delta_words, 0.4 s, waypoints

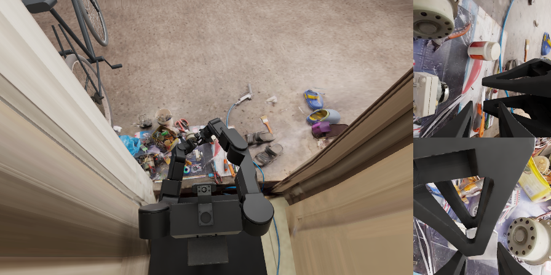R -48 1279 678, -60 77 -21, -45 -10 89, 29. L -65 1271 660, 61 59 53, 57 -79 22, 27. Camera 1438, 0 87 49, 100 0 0

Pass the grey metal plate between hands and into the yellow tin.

R up 3 away 1 cw 1 tipright 1 close 10 L left 3 down 6 away 8 tipleft 2 open 2
